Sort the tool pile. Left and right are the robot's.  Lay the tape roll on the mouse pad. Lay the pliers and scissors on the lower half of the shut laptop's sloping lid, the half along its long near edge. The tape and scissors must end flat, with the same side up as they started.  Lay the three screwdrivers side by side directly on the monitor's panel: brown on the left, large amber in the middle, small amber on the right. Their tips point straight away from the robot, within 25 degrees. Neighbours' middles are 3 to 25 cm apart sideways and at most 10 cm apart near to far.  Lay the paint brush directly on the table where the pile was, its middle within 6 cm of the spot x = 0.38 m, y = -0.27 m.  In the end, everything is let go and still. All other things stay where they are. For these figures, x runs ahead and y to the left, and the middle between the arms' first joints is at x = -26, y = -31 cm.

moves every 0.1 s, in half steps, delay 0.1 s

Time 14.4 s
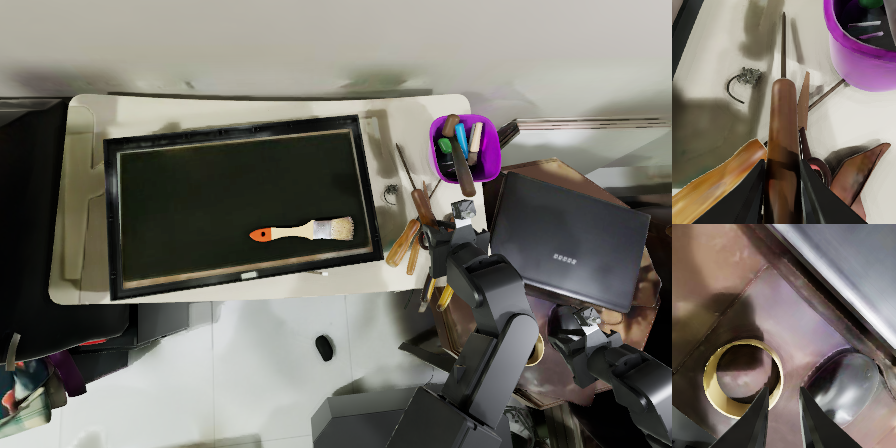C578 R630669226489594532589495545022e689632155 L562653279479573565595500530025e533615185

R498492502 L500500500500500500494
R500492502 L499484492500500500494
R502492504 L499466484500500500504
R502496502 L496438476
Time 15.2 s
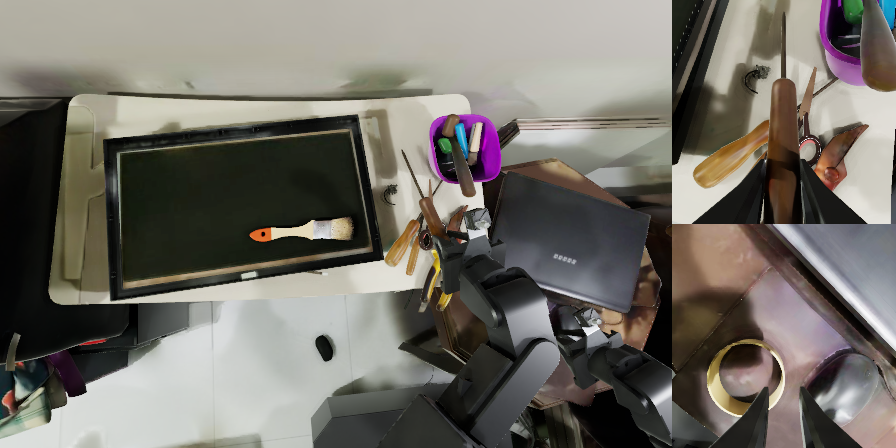C578 R629668227489594532589495546022e691629157 L562642272481575563595498531025e527613186

L492480499506504504500
L482494500
L480498502
L480496502
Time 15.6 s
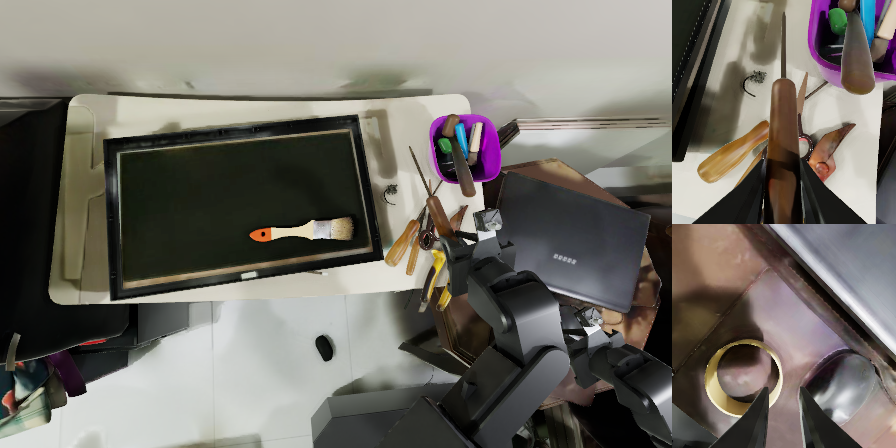C578 R629668227489594532589495546022e692629157 L564639271482575564596498529025e526612186

L480496502
L482496502
L480496502
L482496502
L480496502
L482496502
L480496502
L482496502
L482496502
L482496500
L482496502
L482496502
L482496502
L482496502
L482496502
L482496502
L484496503
L492494501
L498494500
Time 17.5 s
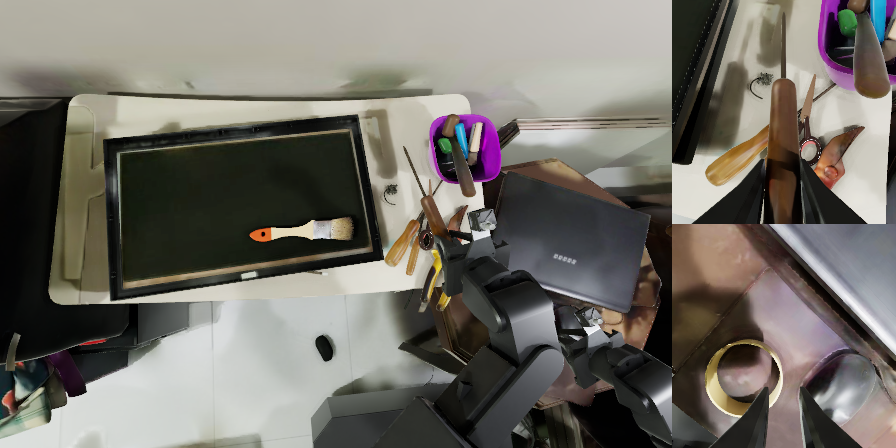C578 R629668227489594532589495546022e692629157 L561639271480574564595499530025e525612186

L500494500
L500494502
L498496502
L498496500
L478486500
L458474500502502500500
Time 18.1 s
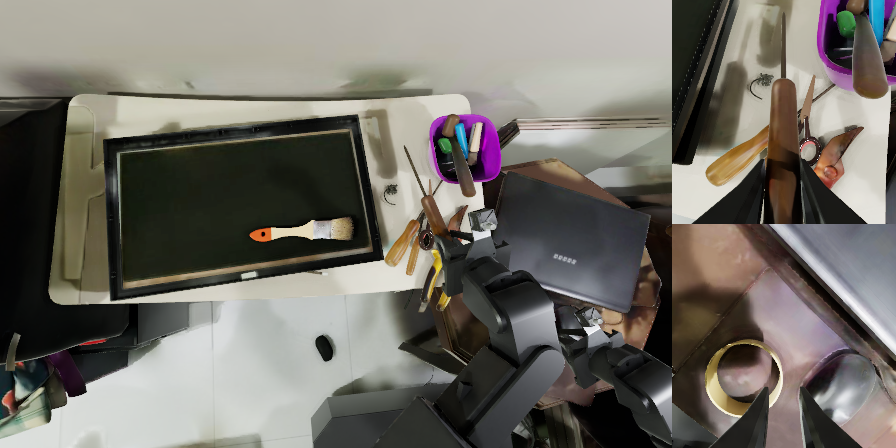C578 R629668227489594532589495546022e692629157 L561639271481574564595499530025e523611186

L414460501506504500500
Re511484511 L386454497506504500500
Re513480513 L364466491506504500500
R508496503 L360478488506506499500
